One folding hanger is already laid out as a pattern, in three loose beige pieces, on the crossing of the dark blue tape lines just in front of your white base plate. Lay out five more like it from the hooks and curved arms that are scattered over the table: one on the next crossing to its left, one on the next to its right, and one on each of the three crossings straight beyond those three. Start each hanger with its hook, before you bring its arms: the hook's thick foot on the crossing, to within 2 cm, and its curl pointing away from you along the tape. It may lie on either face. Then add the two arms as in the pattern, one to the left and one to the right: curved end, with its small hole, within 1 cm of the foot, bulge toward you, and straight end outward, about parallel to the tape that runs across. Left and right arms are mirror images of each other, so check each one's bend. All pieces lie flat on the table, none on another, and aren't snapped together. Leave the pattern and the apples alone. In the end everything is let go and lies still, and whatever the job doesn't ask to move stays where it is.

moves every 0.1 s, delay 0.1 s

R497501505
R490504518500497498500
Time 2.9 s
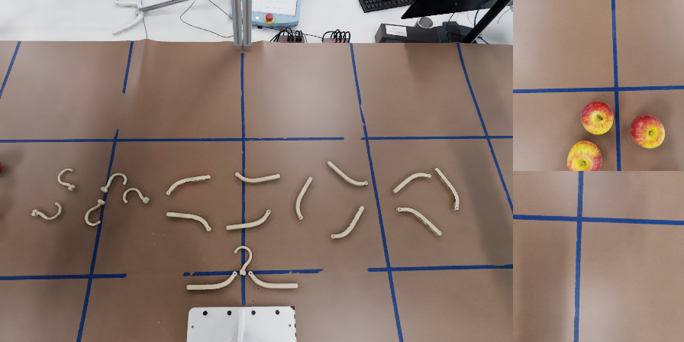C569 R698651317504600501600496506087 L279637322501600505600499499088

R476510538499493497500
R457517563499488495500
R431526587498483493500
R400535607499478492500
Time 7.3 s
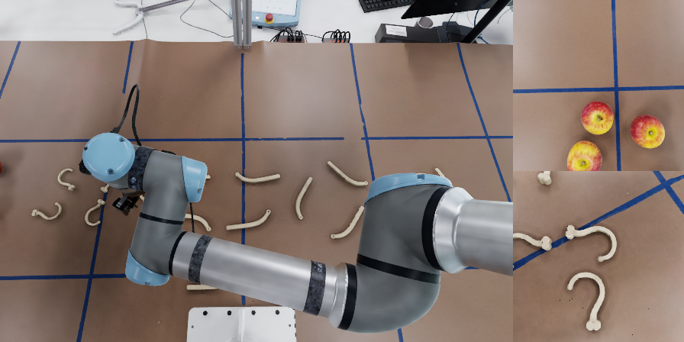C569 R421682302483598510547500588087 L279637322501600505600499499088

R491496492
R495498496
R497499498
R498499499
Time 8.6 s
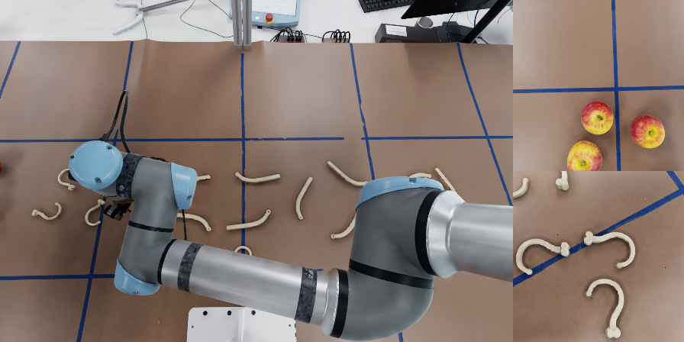C569 R417683298483598509547500588067 L279637322501600505600499499088

R499512504499500497479
R499512504499500498492
R500511504499500498492
R500509503
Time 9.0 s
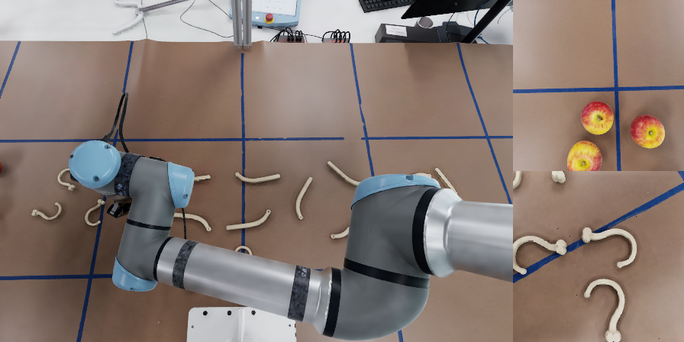C569 R417686299485599508547500588040 L279637322501600505600499499088

R500509503
R500509503
R500507503
R499507503
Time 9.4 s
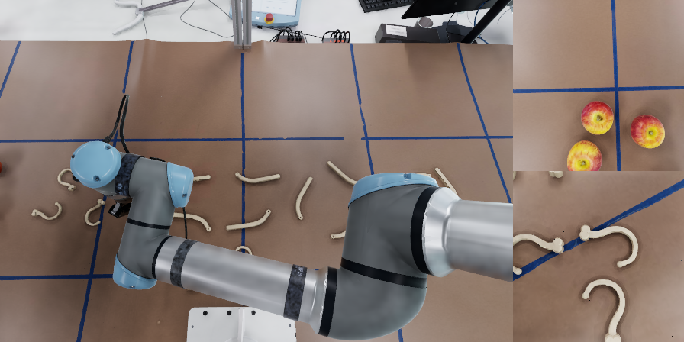C569 R417689299486599507547500588039 L279637322501600505600499499088

R499507503
R499506502
R500506502
R500506502
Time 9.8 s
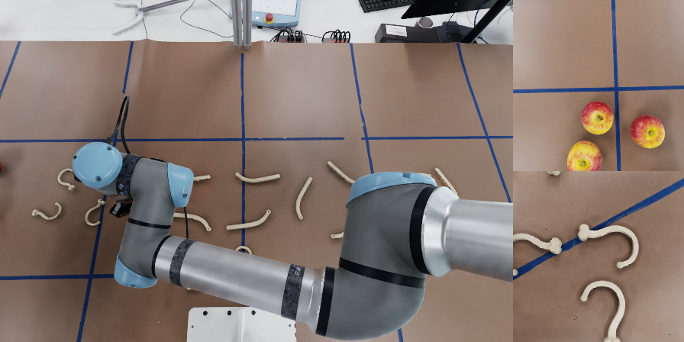C569 R417690300486599507547500588039 L279637322501600505600499499088

R500505502
R500505502
R500504501
R500503501
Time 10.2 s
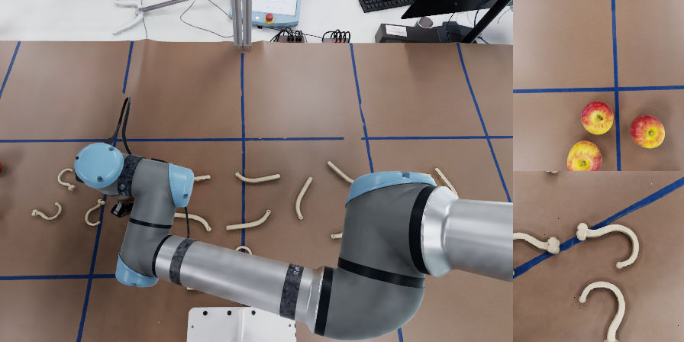C569 R417692300486599507547500588039 L279637322501600505600499499088

R500503501
R499504501
R499503501
R499503501
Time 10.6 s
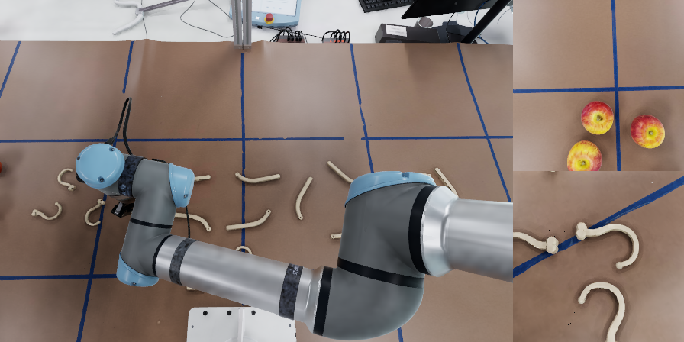C569 R417693300486599507547500588039 L279637322501600505600499499088

R499503501
R500503501
R500504501
R500504501
